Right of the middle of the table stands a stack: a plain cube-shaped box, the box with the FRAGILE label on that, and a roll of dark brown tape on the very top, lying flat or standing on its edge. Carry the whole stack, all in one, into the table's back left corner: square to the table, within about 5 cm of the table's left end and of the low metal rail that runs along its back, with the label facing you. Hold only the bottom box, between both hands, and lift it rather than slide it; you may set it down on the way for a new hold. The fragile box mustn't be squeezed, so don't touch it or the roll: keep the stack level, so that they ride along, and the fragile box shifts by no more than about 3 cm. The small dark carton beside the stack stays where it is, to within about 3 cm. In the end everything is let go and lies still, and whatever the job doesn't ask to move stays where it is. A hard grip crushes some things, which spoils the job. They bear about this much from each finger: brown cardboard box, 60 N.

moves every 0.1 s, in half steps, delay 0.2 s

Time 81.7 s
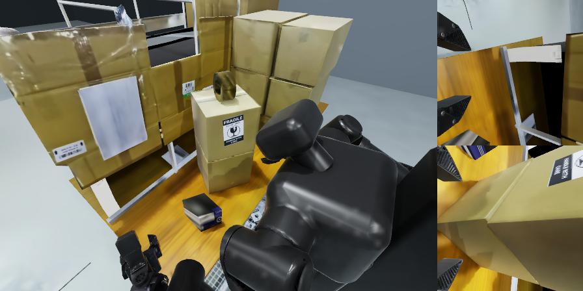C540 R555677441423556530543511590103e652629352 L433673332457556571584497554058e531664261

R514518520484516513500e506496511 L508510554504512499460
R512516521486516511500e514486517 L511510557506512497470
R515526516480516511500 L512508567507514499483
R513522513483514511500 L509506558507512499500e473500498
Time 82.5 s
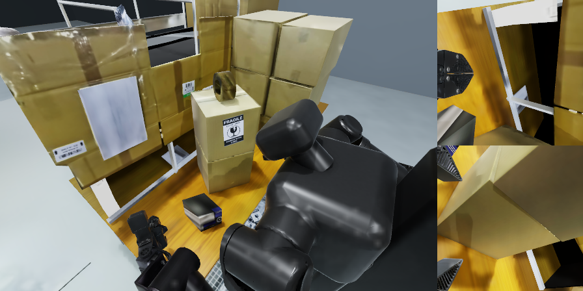C540 R560684449420549535557542571103e653630355 L438678357473551582592489537000e523665263

R503516517481518513500e504500516 L513508565506512497500e467502510
R505514517484516513500e511490520 L513506560506512497500e466500502
R504520513483512511500 L511506554503512500500
R503520514479516512500 L515508564506512500500
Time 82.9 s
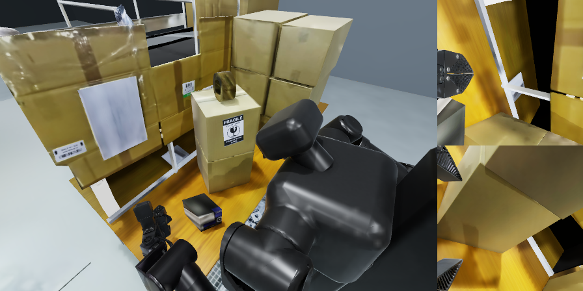C540 R561687452421547538560555558103e653631357 L441679368480547586594486530000e518666266

R500514514484514510500 L514504557506510500500
R496512516486514511500e505498517 L514506557506510497500e469500514
R494514517480518514500e508496523 L515506567506514497500e462498518
R498518510482514510500 L511508554504512499500
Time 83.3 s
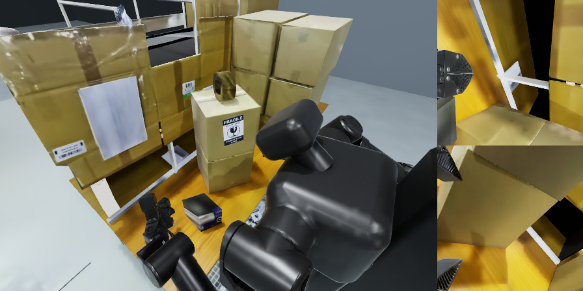C540 R561689455421545541560566544103e653632360 L444681380487544589596484522000e513666269

R496516513482514510500 L514504557504510499500
R490512518480516514500 L519508565506512497500
R490510515484514513500e501504518 L518504558507512499500e470496518
R489510517483514511500e504500521 L516504557506510497500e466494517
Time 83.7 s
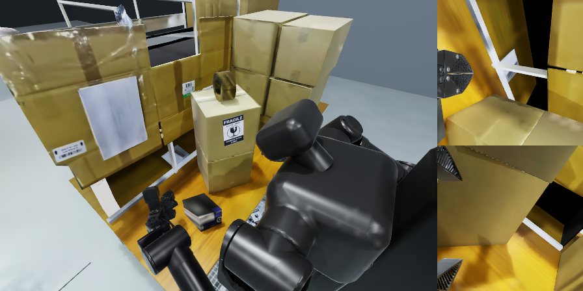C540 R561692458422544544559576527103e653633363 L447683391495542591598482513000e508666273

R487516513477514511500 L516510560504512499500
R487510513483512511500 L515504555504510499500
R483506517483514511500 L518504558504510499500
R480508520479516512500e493514518 L522504565506512497500
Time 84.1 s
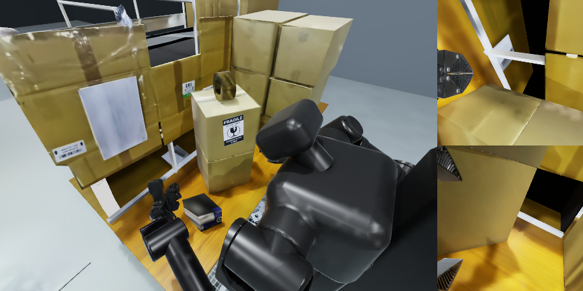C540 R558694462423544546554583511103e652635366 L451685402502539592598480506000e503665279

R481506518484514513500e498508521 L521504555506510497500e471492525
R479508515484512510500 L519502557506508497500e469490525
R476510518479516512500 L521508561504510499500
R476502518483512511500 L519506554504510499500
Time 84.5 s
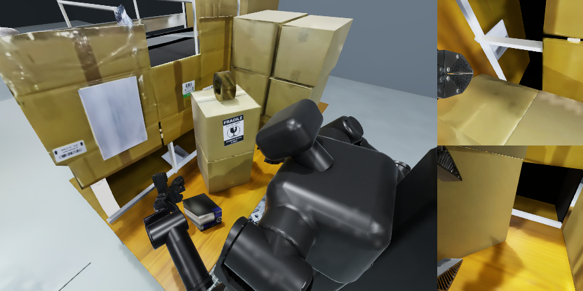C540 R555695465425544549548588494103e650638369 L455686414509535593598478498000e499665285

R476502518483512511500e489516517 L522502557506510497500
R471504522479516512500e486518520 L525504563506510497500e473486541
R473504515482512510500 L523502555506510497500e470484532
R470502515482512510500 L521502553504510501500
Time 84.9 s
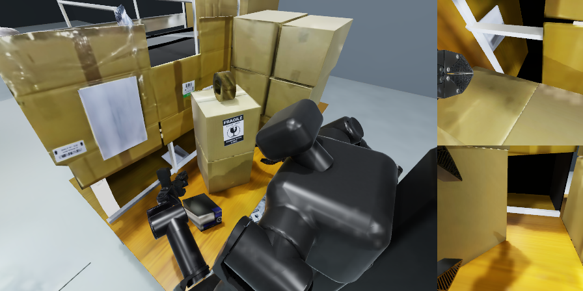C540 R551696470426545550538589477103e647642371 L460688425517531594597476491000e495663292

R473502518480514511500 L518504553503508500500
R470498515483512511500 L526500555506508497500
R482498510490506507500e496504516 L514496534504506499500e477484520
R482498507490506507500e500500517 L511500526e473484512
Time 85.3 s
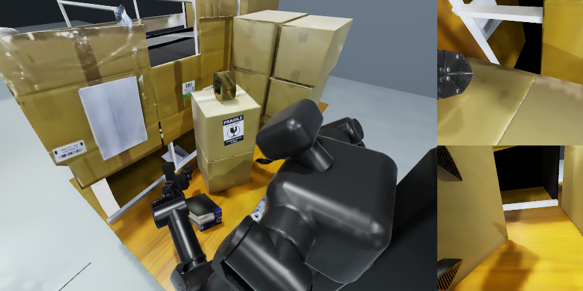C540 R546697473428547551530588462103e644646373 L464689435522528593596476484000e492660299

R483502505489506506500 L504504521500504503500
R479500504489506506500 L510502524503504500500
R482496507491506506500 L511498523503504500500
R484498504493504504500 L511498520e481486513
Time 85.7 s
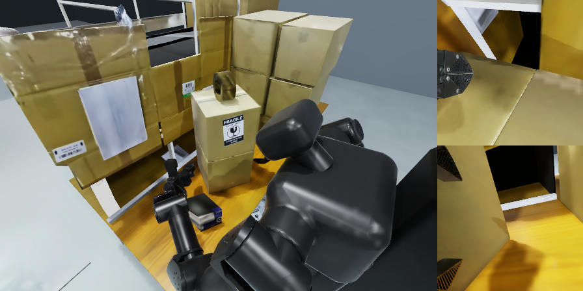C540 R543697475428548551525585454103e642647375 L466689440525526593595475482000e488658303

R489498503494502503500e501500513 L507498516501502501500e476484507
R492498500e506494514 L499502507
R492498500497502503500 L497502506501502501500
R493502499494502503500 L501500507
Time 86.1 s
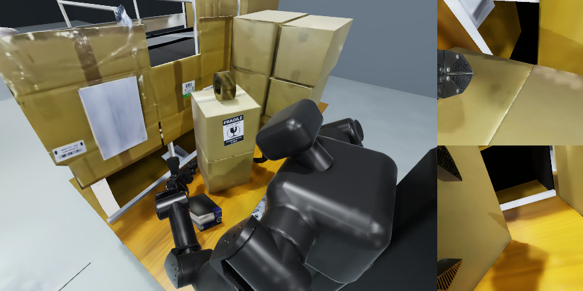C540 R541696476428548551522584451103e641649377 L468689443526526593595476480000e487656306

R492500500494502503500 L504500510
R490500501494502503500 L506498511e482488507
R490500501 L504496510e477486503
R494500500
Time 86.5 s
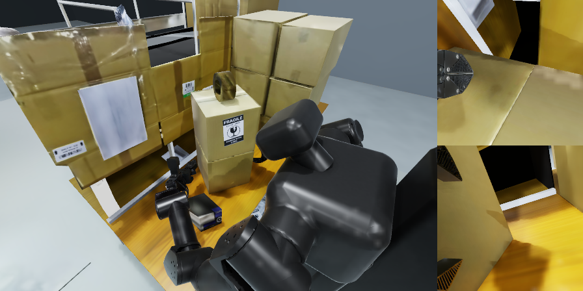C540 R540696476429549550520583447103e640649378 L469689445527524593595475479000e486655307

Re506496506 L496500499
hold
hold
hold
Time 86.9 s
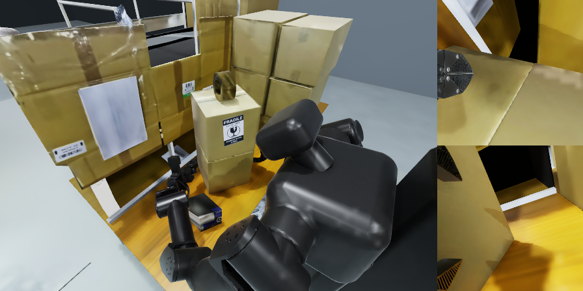C540 R540696476428549550519583447103e640649378 L469689445527525593595476479000e484654307

hold
R497500500 L501498504
R494498503 L503498509
R489496508 L511496517
R480494514 L518496524
